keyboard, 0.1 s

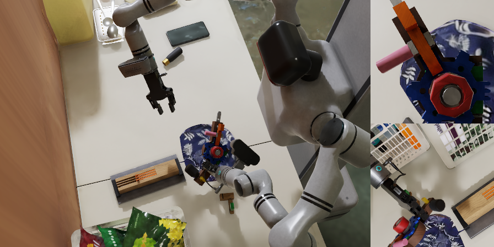R -63 1198 663, 35 74 -57, -88 46 6, 39. L 78 1324 501, -28 85 45, 73 49 -47, 29. Camera 1385, 0 89 45, 100 0 0

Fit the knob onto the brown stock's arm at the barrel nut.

R> x1 L> a1 k1 q3 l3 x29
